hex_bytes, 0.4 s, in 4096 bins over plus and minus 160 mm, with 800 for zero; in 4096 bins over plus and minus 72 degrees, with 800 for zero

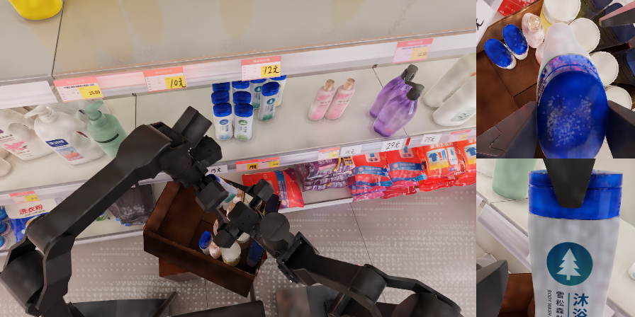R -30 663 228, -69 20 70, 62 -32 71, 71. L -73 628 250, 33 94 8, 62 -14 -77, 29. Camera 781, 1 89 45, 100 -1 0

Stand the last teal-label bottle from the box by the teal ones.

7F580594F8087F68003088048007FD800800800CAF
